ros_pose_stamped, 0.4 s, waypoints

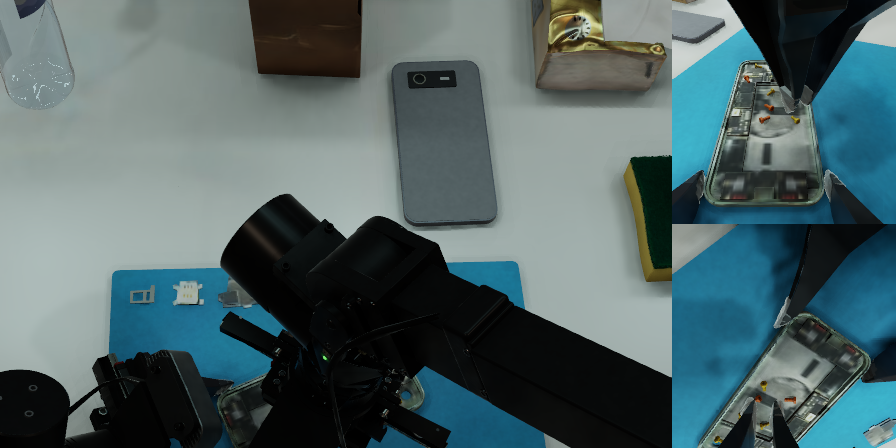R 280 -10 41, 2 11 -99, 49 86 10, 11. L 275 52 13, 38 -83 -41, -91 -41 0, 73. Camera 3 0 860, 47 -2 -88, -1 -100 2
right_pose: {position: {x: 0.2801, y: -0.0097, z: 0.0408}, orientation: {x: -0.256, y: -0.965, z: -0.054, w: 0.001}}
right_gripper: {position: 0.0106}
left_pose: {position: {x: 0.2752, y: 0.0525, z: 0.0126}, orientation: {x: 0.706, y: -0.455, z: 0.457, w: 0.293}}
left_gripper: {position: 0.0731}

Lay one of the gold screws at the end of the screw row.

right_pose: {position: {x: 0.2782, y: -0.0077, z: 0.0168}, orientation: {x: -0.255, y: -0.965, z: -0.054, w: 0.002}}
right_gripper: {position: 0.0102}
left_pose: {position: {x: 0.2757, y: 0.0521, z: 0.0133}, orientation: {x: 0.709, y: -0.454, z: 0.455, w: 0.290}}
left_gripper: {position: 0.0608}
